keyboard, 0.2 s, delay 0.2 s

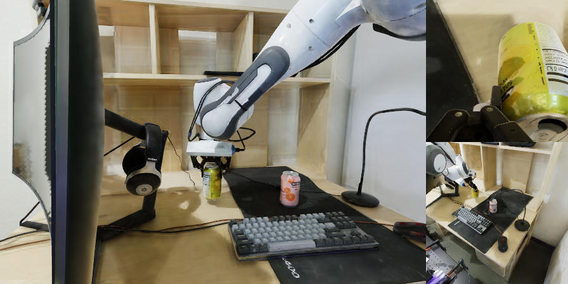R -3 240 731, 4 94 34, -99 -1 13, 63. Camera 351, 0 16 99, 100 0 0

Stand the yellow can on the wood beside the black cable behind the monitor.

> d1 w1 x40
